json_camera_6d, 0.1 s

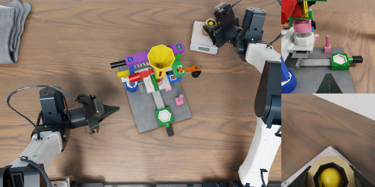R 249 -247 985, -53 -47 71, 79 -58 20, 40. L -74 47 812, 94 -20 28, 29 90 -33, 0. Camera 925, 0 -33 -95
{"right": {"position": [0.249, -0.247, 0.985], "rotation": [-0.311, -0.666, -0.678, 0.792, -0.576, 0.203], "gripper": 0.040}, "left": {"position": [-0.074, 0.047, 0.812], "rotation": [0.184, -0.386, -0.904, 0.286, 0.901, -0.326], "gripper": 0.000}}

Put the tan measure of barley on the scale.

{"right": {"position": [0.247, -0.249, 0.982], "rotation": [-0.309, -0.662, -0.683, 0.786, -0.582, 0.208], "gripper": 0.000}, "left": {"position": [-0.074, 0.047, 0.812], "rotation": [0.183, -0.385, -0.904, 0.286, 0.901, -0.326], "gripper": 0.000}}
